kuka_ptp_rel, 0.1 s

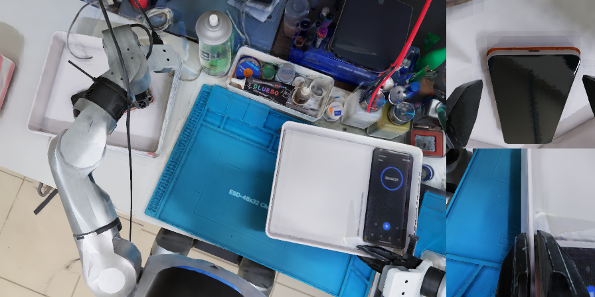R joints -20 -109 60 14 74 -69 82, 166 -246 92, 7 77 -63, 95 15 29, 7. L joints -109 58 -113 35 -29 53 -84, 321 273 58, -9 9 -99, -74 -67 1, 82. Camera 154 18 765, 15 6 -99, 35 -94 0

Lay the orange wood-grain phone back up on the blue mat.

R: GRIP(0.0)
L: PTP_REL {A1 -0.87, A2 -0.66, A3 -3.03, A4 0.24, A5 -3.90, A6 -0.96, A7 1.93}
